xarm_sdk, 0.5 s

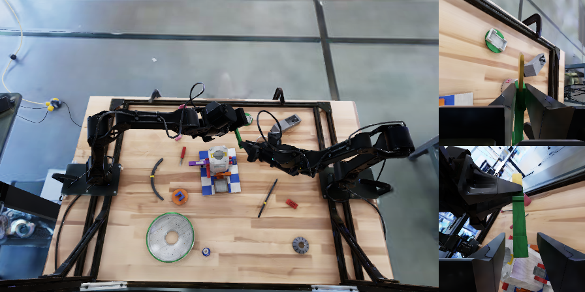R 102 -91 158, 57 78 -26, 43 -55 -71, 33. L 168 -47 174, 45 -56 -69, 7 -75 65, 10. Camera -314 6 1024, 42 0 -91, 1 -100 1
right.set_servo_cartesian([101.7, -91.4, 157.9, -109.9, -41.0, -23.0])
right.set_gripper_position(350)
left.set_servo_cartesian([167.6, -46.6, 174.4, 136.8, -17.6, 21.2])
left.set_gripper_position(105)

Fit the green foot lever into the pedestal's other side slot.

right.set_servo_cartesian([106.8, -83.4, 156.9, -109.6, -40.9, -23.2])
right.set_gripper_position(359)
left.set_servo_cartesian([167.4, -46.6, 174.4, 136.8, -17.6, 21.2])
left.set_gripper_position(0)
